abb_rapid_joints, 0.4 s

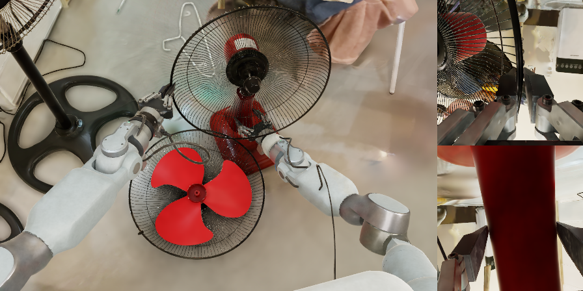R joints -22 76 -38 30 -123 -17 0, 745 -141 131, 90 27 -35, -28 96 0, 68. L joints -20 -43 77 -86 86 3 6, 712 80 450, 77 -55 -34, 55 83 -11, 8. Camera 81 118 1433, 40 -10 -91, -25 -97 0
T_ROB_R: MoveAbsJ [-22.1,75.5,-38.4,29.6,-122.6,-17.5,-0.4], vmax, fine, tool0;
T_ROB_R: g_MoveTo 67.8;
T_ROB_L: MoveAbsJ [-20.3,-42.8,77.0,-86.3,86.2,3.4,6.1], vmax, fine, tool0;
T_ROB_L: g_MoveTo 8.2;

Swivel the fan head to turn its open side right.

T_ROB_R: MoveAbsJ [-22.1,75.5,-38.4,29.6,-122.7,-17.4,-0.4], vmax, fine, tool0;
T_ROB_R: g_MoveTo 26.4;
T_ROB_L: MoveAbsJ [-19.5,-42.0,76.9,-97.1,85.2,5.6,23.5], vmax, fine, tool0;
T_ROB_L: g_MoveTo 0.0;
